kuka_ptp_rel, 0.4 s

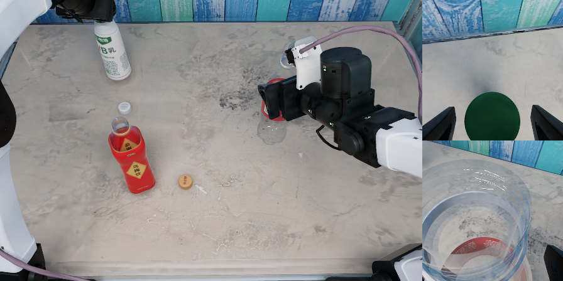R joints 23 74 39 9 0 -1, 366 -143 179, 82 36 -45, 40 -91 0, 90. L joints -6 118 108 -36 0 1, 558 242 209, 69 -9 -71, -12 -99 0, 59. Camera -114 0 700, 55 0 -83, 0 -100 0

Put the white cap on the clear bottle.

R: PTP_REL {A1 0.06, A2 -0.55, A3 0.04, A4 -0.42, A5 0.05, A6 -0.01}
R: GRIP(90.6)
L: GRIP(63.3)
